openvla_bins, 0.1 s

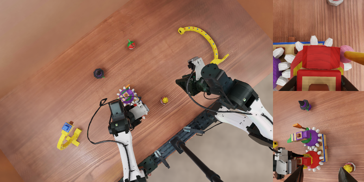R 180 -44 913, -63 -19 75, 75 -39 53, 35. L 4 102 1133, 42 -21 89, 57 82 -8, 31. Camera 1273, 0 -9 -100

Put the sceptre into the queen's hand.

128 128 128 128 128 128 96 128 130 131 125 129 127 0
